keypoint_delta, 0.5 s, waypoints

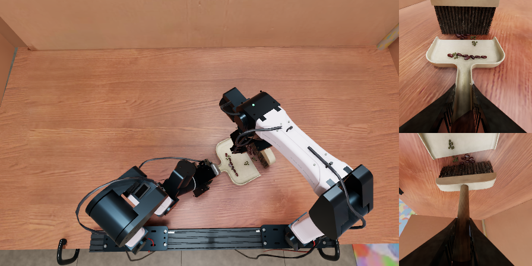R 214 711 276, 50 84 22, -35 -3 93, 20. L 48 877 190, 71 57 40, 47 2 -88, 26. Camera 897, 0 93 36, 100 0 0

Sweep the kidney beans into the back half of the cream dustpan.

R474510486493501509508503472 L499500501489500522513501476
